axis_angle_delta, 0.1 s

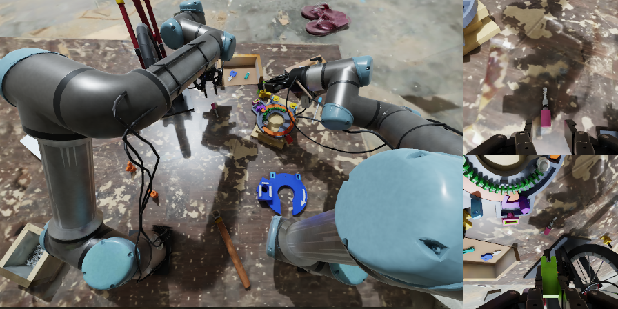R 565 -120 223, 35 73 -59, -72 61 32, 20. L 638 83 84, -38 -14 -91, -35 94 0, 42. Camera 82 12 780, 36 -3 -93, -1 -100 2

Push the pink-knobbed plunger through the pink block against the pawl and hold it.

right position: 0.0 0.0 0.0; rotation: -0.28 -0.93 0.23 0.1; gripper: 0.0
left position: -0.1 0.0 -1.2; rotation: -0.85 0.31 0.42 0.1; gripper: 4.3
